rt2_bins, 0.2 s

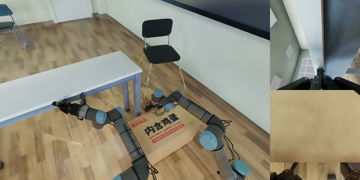R 772 -31 279, 25 0 -97, -1 100 0, 87. L 805 693 744, 67 73 15, 10 11 -99, 0. Camera 30 570 1442, 63 -36 -69, -50 -87 0

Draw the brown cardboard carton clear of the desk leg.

0 119 131 127 127 127 129 1 128 128 128 128 128 128 254
